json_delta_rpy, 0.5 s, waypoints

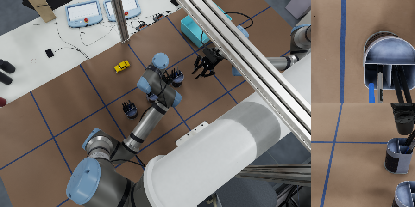R 344 -135 337, 1 71 -71, 100 -2 0, 32. L 495 43 236, 19 1 -98, 0 100 1, 7. Camera 61 329 1361, 25 -17 -95, -56 -83 0

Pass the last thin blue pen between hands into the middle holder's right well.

{"right": {"position": {"x": -0.1, "y": -0.1, "z": 0.0}, "rotation": {"roll": -0.1, "pitch": 0.0, "yaw": -0.1}}, "left": {"position": {"x": -9.1, "y": 0.4, "z": -51.8}, "rotation": {"roll": 0.1, "pitch": 0.1, "yaw": 0.0}, "grip": 0.00}}
